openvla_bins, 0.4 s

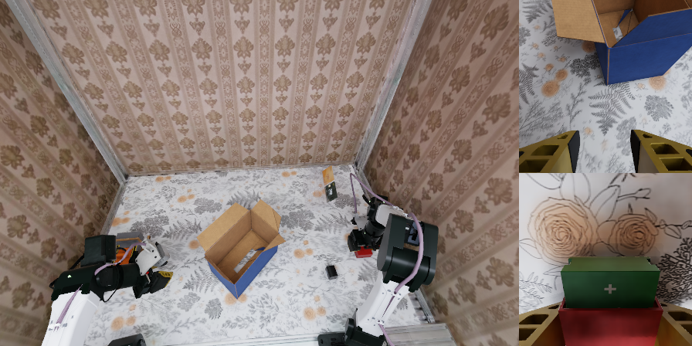R 388 282 925, 1 67 74, 100 -7 4, 54. L -272 278 707, 58 16 80, 58 60 -55, 40. Camera 896, -1 -67 -74

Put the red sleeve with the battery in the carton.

126 112 109 128 128 128 130 128 128 128 128 128 128 109
